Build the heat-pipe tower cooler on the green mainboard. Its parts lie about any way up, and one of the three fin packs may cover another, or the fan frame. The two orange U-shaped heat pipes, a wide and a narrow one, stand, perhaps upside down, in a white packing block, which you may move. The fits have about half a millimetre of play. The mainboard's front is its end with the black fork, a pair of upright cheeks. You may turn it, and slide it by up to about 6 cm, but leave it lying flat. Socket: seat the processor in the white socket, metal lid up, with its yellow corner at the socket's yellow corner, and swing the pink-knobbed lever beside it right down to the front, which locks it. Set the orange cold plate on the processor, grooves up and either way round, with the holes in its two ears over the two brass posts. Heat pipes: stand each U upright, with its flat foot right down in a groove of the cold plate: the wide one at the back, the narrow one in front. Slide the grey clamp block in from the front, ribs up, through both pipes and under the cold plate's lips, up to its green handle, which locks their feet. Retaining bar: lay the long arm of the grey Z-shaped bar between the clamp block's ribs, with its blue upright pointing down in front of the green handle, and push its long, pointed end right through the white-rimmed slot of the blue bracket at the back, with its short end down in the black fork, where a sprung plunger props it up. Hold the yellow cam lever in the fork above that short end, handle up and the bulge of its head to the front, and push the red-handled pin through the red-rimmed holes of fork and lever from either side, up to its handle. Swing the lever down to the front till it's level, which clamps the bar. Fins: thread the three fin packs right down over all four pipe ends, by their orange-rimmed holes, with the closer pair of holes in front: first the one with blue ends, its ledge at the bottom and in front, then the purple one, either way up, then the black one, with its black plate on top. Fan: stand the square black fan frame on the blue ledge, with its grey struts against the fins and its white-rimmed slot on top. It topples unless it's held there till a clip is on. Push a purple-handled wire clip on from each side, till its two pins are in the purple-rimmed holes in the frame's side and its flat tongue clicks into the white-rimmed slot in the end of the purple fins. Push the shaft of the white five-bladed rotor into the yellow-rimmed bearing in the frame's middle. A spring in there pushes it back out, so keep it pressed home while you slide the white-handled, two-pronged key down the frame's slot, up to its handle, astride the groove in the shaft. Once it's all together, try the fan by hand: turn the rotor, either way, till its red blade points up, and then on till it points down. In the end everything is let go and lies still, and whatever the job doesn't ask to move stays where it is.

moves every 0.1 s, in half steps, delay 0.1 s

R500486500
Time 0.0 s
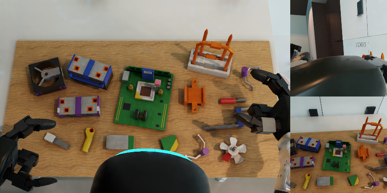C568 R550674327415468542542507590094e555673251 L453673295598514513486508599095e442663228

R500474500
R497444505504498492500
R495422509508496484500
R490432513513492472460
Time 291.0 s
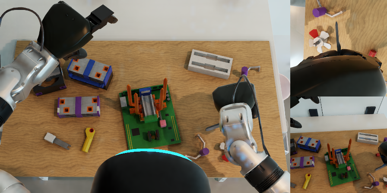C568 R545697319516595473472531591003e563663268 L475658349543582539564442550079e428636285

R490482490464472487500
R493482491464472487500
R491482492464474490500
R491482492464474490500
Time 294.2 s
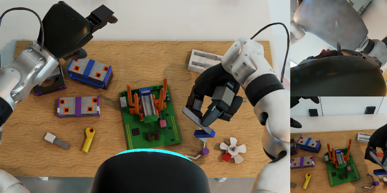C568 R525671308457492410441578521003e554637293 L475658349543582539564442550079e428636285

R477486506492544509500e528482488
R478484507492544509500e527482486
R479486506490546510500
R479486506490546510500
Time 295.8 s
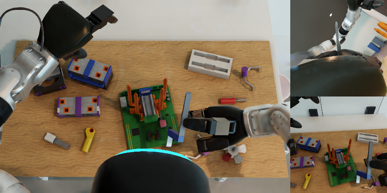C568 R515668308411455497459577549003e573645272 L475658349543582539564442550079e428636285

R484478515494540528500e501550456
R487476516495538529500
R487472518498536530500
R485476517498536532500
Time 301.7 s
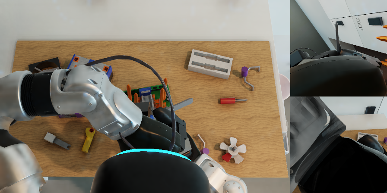C568 R507665312480417551454554570003e547676244 L501654301516572568537559428040e446616298

L492526493517516528500
L494532505512512521500
L495530517511508517500
L497522518510504513500
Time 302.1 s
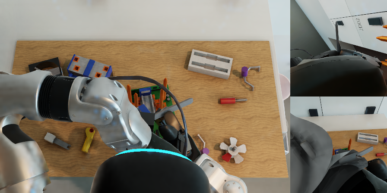C568 R507665312480417551454554570003e547676244 L501658300514566573521570432040e451615299

L497520515503500507500
L497518512
L497518512
L500516513
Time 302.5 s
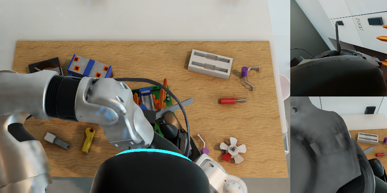C568 R507665312480417551454554570003e547676244 L501660303513565575519573434040e452616300

L500516513
L499512508
L498508504
L498506501
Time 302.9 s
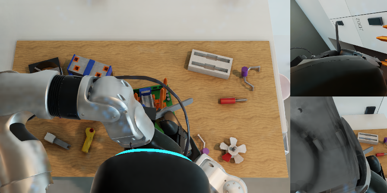C568 R507665312480417551454554570003e547676244 L501661304513565575519573434040e452618301

L500506500
L500506500
L500506500
L498504501
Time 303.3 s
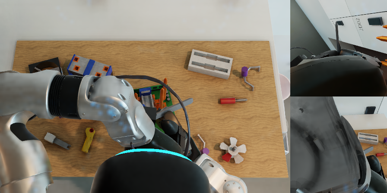C568 R507665312480417551454554570003e547676244 L501662304513566574519572433040e452618301

hold
hold
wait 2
L498504504
L499508508
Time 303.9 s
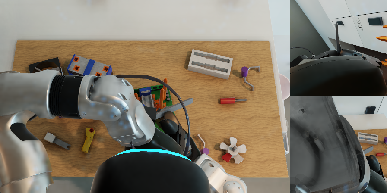C568 R507665312480417551454554570003e547676244 L501662304512566574519572433040e452618301

L499508511
L500508513
L503504510
L503504510
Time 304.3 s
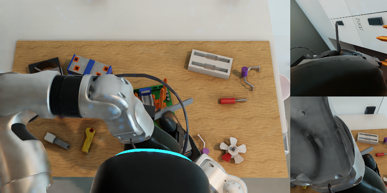C568 R507665312480417552454555570003e547676244 L500664306511566574518572433040e452620301

L504504512
L503504510
L503500507503498500462
R498496497 L502498506503498500462
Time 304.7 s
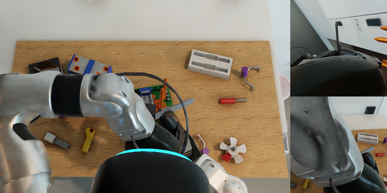C568 R507665312480417552454554570003e547676244 L501665307512566574519572433028e452621301

R500500500 L501498502501500502476
L502500496498502501493
L502500496498502501493
L499500496499502498493
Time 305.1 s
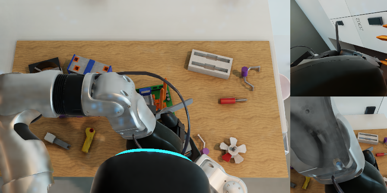C568 R507665312480417552454554570003e547676244 L501665308511565575519573434012e453621302

L499500496
hold
hold
hold
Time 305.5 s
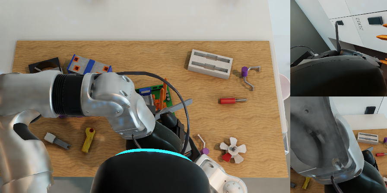C568 R507665312480417551454554570003e547676244 L501665308511565575519573434012e452621302

R501500502500502500530
R501500502500502500530
R500500500500500500522
R499500498500498500515 L501498507
R499502498500500500511 L501498504
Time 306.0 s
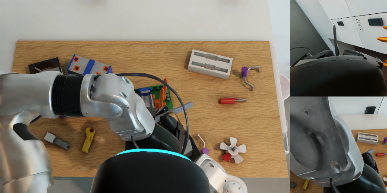C568 R507665312480416551454554571020e547676244 L501665307512566574518572433012e452621302

R499502498499500498508 L501498504
R499502498499500498507
R499502498499500498506
R500502500500500500506
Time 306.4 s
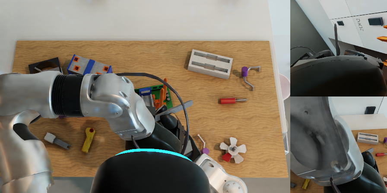C568 R507665312480417551454554571023e547676244 L501665308512566574519572433012e452621302

R502508496500500500505
R504514492500500500505
R504526486499500498505
R505530483499500498505
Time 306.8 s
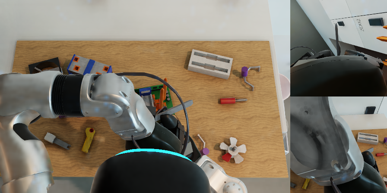C568 R508666311481416551455554571023e547676243 L501665308512566575519572433012e452621301

R503530482499498498505e488500484
R501520489500498500505e486502488
R504518492500500500505
R504516492499500498505
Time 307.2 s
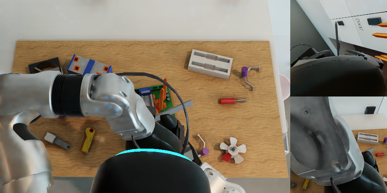C568 R508670308480416551454554571023e546676241 L501665308512566575519572433012e452621301

R503516490497500500505
R503516490498500501505
R503518490500500500505
R501518492500498500505
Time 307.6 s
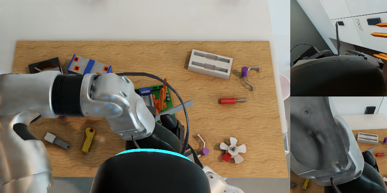C568 R509672307481416551454554571023e546675240 L501665308512566575519572433012e452621302

R501512494499498498505
R500508497497500500505
R499504498498500501505
R499504498500500500505
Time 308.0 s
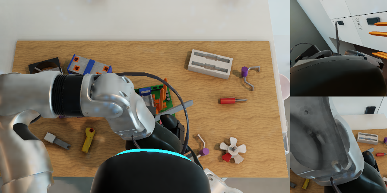C568 R509674306480416551454554571023e546675239 L501665308512566575519572433012e452621302

R499504498499500498505
R499502498499500498505
R499502498498500501505
R500500500500500500505
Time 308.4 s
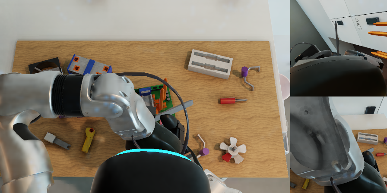C568 R509674306480417552455554571023e546675239 L501665308512566575519572433012e452621302

R500500500500500500505
R500500500500500500505
R502510493500500500505
R504522486
R505526483507494487500
R505522483513490472500
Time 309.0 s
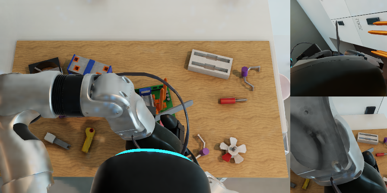C568 R509676305480416551454554571023e547675239 L501665308512566575519572433012e452621302

R503512488518486462508
R501502494521486463508
R499492498523486464507
R499492498521488463506
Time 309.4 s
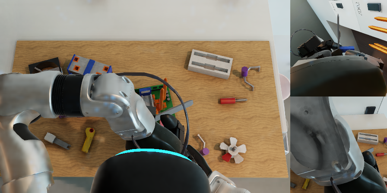C568 R510677303457418538460555573026e552673241 L501665308512566575519572433011e452621302

R500492500523488461505
R501490502523488461505
R503490507523488461505
R505492509523488461505
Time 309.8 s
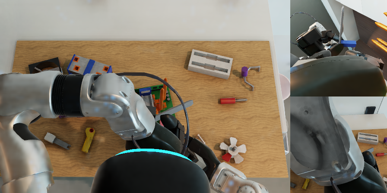C568 R509676302437426524466554577026e557671244 L501665308512566575519572433011e452621302

R507494512524490460505
R510496515526492462505
R511496520526492462505
R513496523527492460505
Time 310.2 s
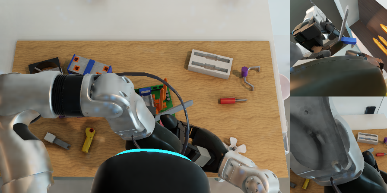C568 R510675304422438511471550581026e561669248 L501665308512566575519572433011e452621302

R516498526528492462505
R518498529528494462505
R521500532530494463505
R524502537530496463505
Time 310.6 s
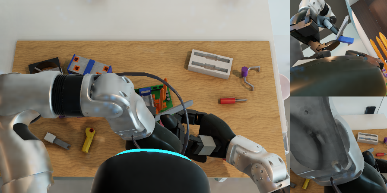C568 R512675308409458495477541588026e565666254 L501665308512566575519572433011e452621302

R525502541531496465505
R528502544533498464505
R529500546533498464505
R530500548534498463505
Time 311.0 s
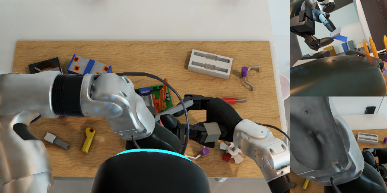C568 R514676313403478486479530593026e567663260 L501665308512566575519572433011e452621302

R532498549534496463505
R532496549535496464505
R531492552535498464505
R531488552537498466505
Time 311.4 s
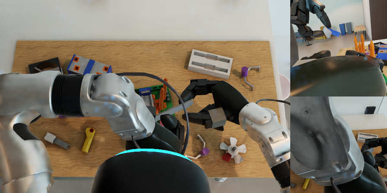C568 R517676320402501479479517596026e568659265 L501665308512566575519572433011e452621302

R532484553537498466505
R534480555537498466505
R534476555537498466505
R535474557538498467500
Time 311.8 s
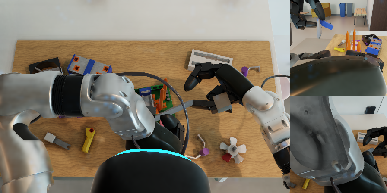C568 R521675327406524477477503597027e568656270 L501665308512566575519572433011e452621302

R533470558541498468500
R533468558541498468500
R533464558541498468500
R536464558541498468500
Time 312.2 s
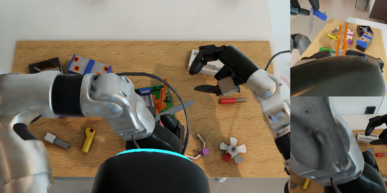C568 R523672334412542479472489595027e567653275 L501665308512566575519572433011e452621302

R535462557539498469500
R532462553539498469500
R527462550539498469500
R523460548542498469500
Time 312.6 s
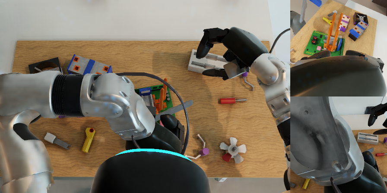C568 R528669342424563487464475590027e566649279 L501665308512566575519572433011e452621302

R519458543542498469500
R517456540540496470500
R514456537539496469500
R516454536541498468500
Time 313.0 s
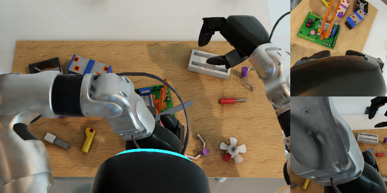C568 R529665347437577498454465582027e566646282 L501665308512566575519572433011e452621302

R512454531541498468500
R510452528542496469500
R506448526542494469500
R507448525542494469500
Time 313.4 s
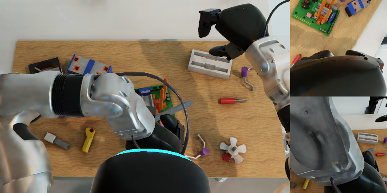C568 R529662350452587511443460572027e566643283 L501665308512566575519572433011e452621302

R504446525542496469500
R506448523542496469500
R504446525543496471500
R507446525543496471500
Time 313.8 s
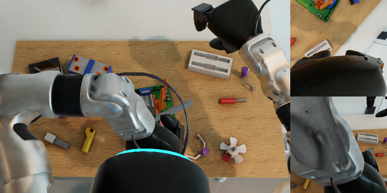C568 R528659352466591524433459561027e566641283 L501665308512566575519572433011e452621302

R506450521535498477500
R508456517526500484500
R510460515518502493500
R511462514514504499500
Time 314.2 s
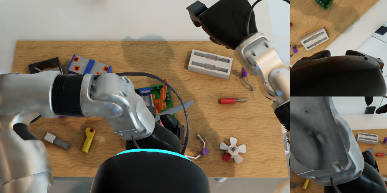C568 R528657353477591535425460553027e566640284 L501665308512566575519572433011e452621302

R511464514513504500500
R511464514511506501500
R511466514511506501500
R510472510508504501500
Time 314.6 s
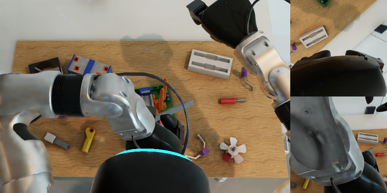C568 R528654354477590538425459552027e566640284 L501665308512566575519572433011e452621302

R507482505
R502490503
R501496502
hold
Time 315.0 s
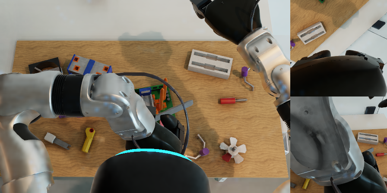C568 R529652355478589540426458552027e566639284 L501665308512566575519572433011e452621301

hold
hold
L500508484495488491493
L502516470492476481493
L503522456487468474493
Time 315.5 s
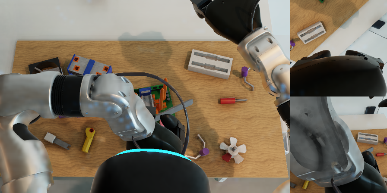C568 R529652355478589540426458552027e566639284 L501666306510566574527570434011e451623301

L503522452487468474493
L503522456488468472493
L502520460488468472493
L503518469489468470493
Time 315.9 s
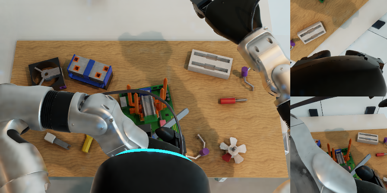C568 R529652355478589540426458552027e566639284 L501670299506571570551558436011e446630299

L506516475492468471493
L506516482492468471493
L506516488495468471493
L505516493495468471493e475562466
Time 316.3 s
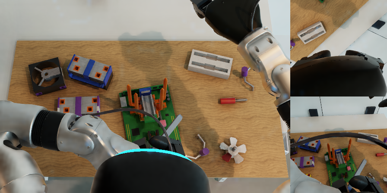C568 R529652355478589540426458552027e566639284 L502675295504575566571544445011e441640295

L506516495493468469493e476562460
L506514501493468469493
L507510505496470470493
L506512508495470471493
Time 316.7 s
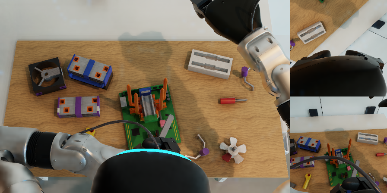C568 R529652355478589541426458552027e566639284 L502679294503579561587528460011e437650288

L506512508493470469493
L507514515493468469493
L505514519493468469493
L506512526493468469493
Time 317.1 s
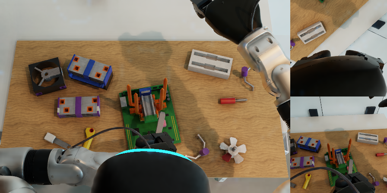C568 R529652355478589541426458552027e566639284 L503682296504582557596513475011e435655282

L507512528493470469493
L507514535493468469493
L506516539493468469493e509532467
L502516544496476475493
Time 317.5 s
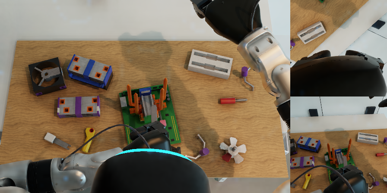C568 R529652355478589541426458552027e566639284 L503687303507585553600493498011e435660276

L498514542498484481493
L499510537497490487493
L503508526496492488493
L502506519498494491493
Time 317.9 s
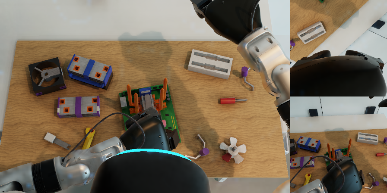C568 R529652355478589541426458552027e566639284 L502690310508585552599486508011e436663274

L503502513501496492493
L503500510501500494493
L503500507
L505500506
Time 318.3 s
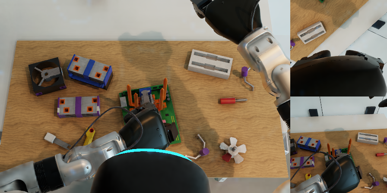C568 R529652355478589541426458552027e566639284 L502692313508585552598484511011e437663275

L505500506
L505500506
L504498502
L506494498
